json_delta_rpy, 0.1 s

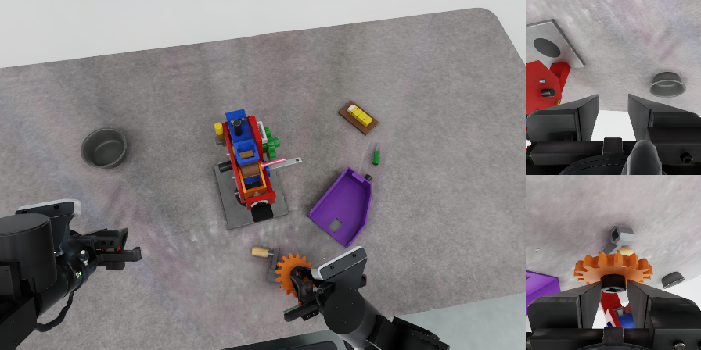R 224 -81 88, 62 40 -67, -22 91 34, 28. L 324 215 208, 55 -22 -80, 19 97 -14, 30. Camera 162 1 748, 38 -6 -92, -16 -99 0

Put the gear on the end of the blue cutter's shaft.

{"right": {"position": {"x": -5.5, "y": 5.7, "z": 7.9}, "rotation": {"roll": 3.8, "pitch": 1.3, "yaw": 1.0}, "grip": 0.00}, "left": {"grip": 0.34}}
